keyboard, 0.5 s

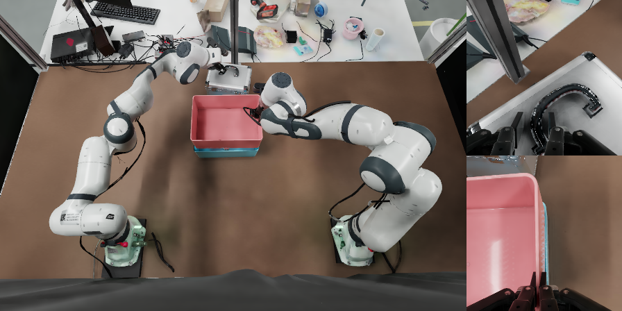R 117 1105 628, -13 99 11, 99 12 1, 5. L -64 1134 953, 42 81 41, 70 0 -72, 33. Camera 1315, -1 93 37, 100 1 0

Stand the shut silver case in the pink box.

R> a2 f4 w2 x4
